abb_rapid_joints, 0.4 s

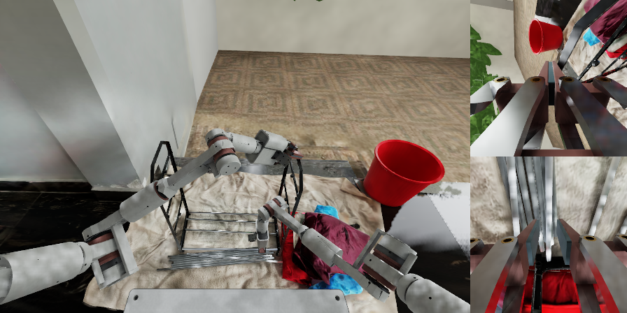R joints 137 -96 -145 -32 31 70 -56, 532 -110 53, 6 -5 -100, 100 3 6, 22. L joints -123 -102 151 -96 -17 64 79, 603 -190 560, 39 -74 -55, -26 48 -84, 0. Torso joints 101. Base. Camera 113 1 1045, 71 0 -71, 0 -100 0
T_ROB_R: MoveAbsJ [137.0,-96.0,-145.0,-32.3,31.3,70.3,-56.5], vmax, fine, tool0;
T_ROB_R: g_MoveTo 22.4;
T_ROB_L: MoveAbsJ [-123.3,-101.7,150.9,-95.6,-16.9,63.6,79.3], vmax, fine, tool0;
T_ROB_L: g_MoveTo 0.0;
Set_torso [100.5];
Set_base [0.0,0.0,0.0];

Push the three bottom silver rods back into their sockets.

T_ROB_R: MoveAbsJ [137.1,-96.0,-144.9,-31.4,31.6,69.7,-57.0], vmax, fine, tool0;
T_ROB_R: g_MoveTo 22.2;
T_ROB_L: MoveAbsJ [-124.1,-102.0,151.0,-95.0,-17.7,65.2,79.1], vmax, fine, tool0;
